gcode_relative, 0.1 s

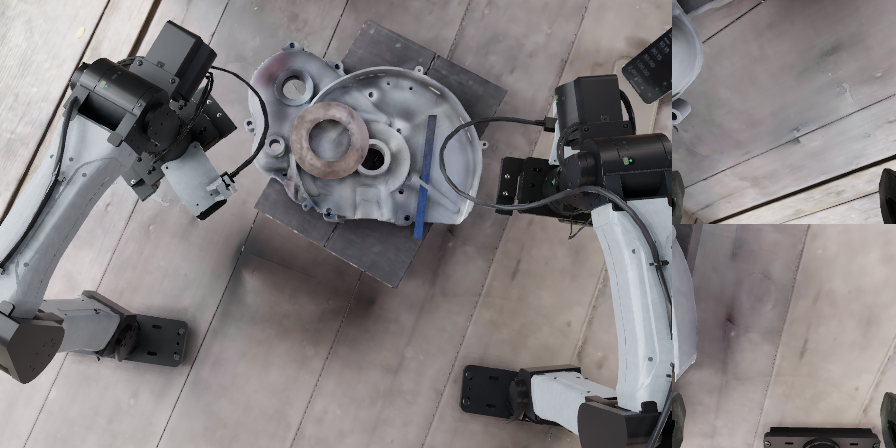R 254 -247 212, 6 2 -100, 1 -100 -2, 97. L 250 214 202, 6 -1 -100, -73 68 -5, 97. Camera 57 -12 1066, 15 2 -99, 15 -99 0

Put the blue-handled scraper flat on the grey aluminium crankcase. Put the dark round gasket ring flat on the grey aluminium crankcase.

T1 G91 G1 X0.0 Y0.0 Z0.0 A0.0 B0.0 C0.0 S98.2
T2 G91 G1 X0.0 Y0.0 Z0.0 A0.0 B0.0 C0.0 S98.2
